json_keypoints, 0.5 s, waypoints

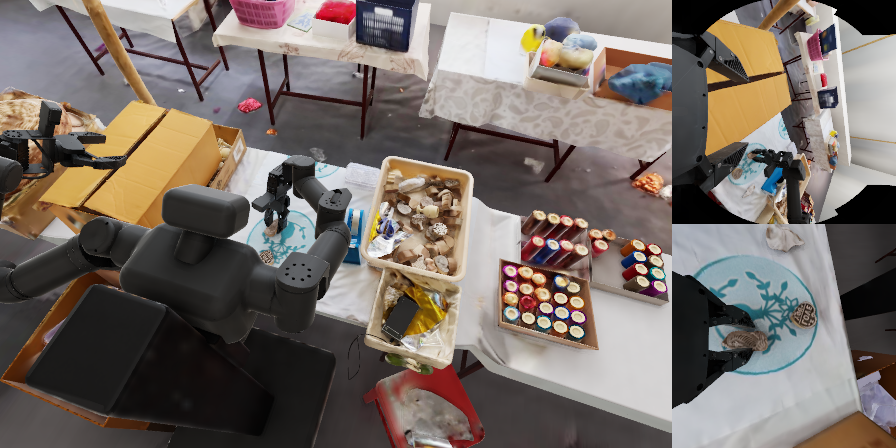R 379 72 15, -34 7 -94, 20 98 0, 39. L 267 429 430, 75 -32 -58, -41 -91 -2, 108. Camera -215 -385 1190, 50 17 -85, 33 -95 0
{"right": {"points": [420.0, 63.4, 127.2, 373.5, 43.4, 14.5, 385.5, 101.2, 14.8]}, "left": {"points": [177.8, 467.8, 500.0, 241.4, 370.9, 428.9, 293.4, 487.9, 431.1]}}

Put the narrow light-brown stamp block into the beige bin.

{"right": {"points": [424.0, 37.3, 166.1, 382.3, 41.6, 53.2, 388.1, 60.7, 53.5]}}
